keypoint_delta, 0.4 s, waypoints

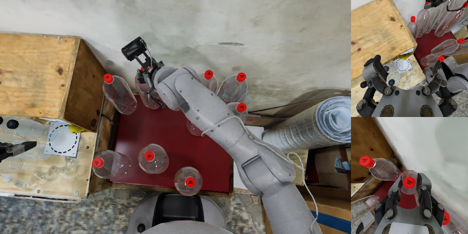R -110 651 359, -50 64 58, 76 0 65, 38. L -398 508 113, 42 64 64, 84 -1 -54, 121. Camera 974, 0 96 27, 100 0 0

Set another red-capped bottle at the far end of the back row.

R498499499482498487520498517 L500500500
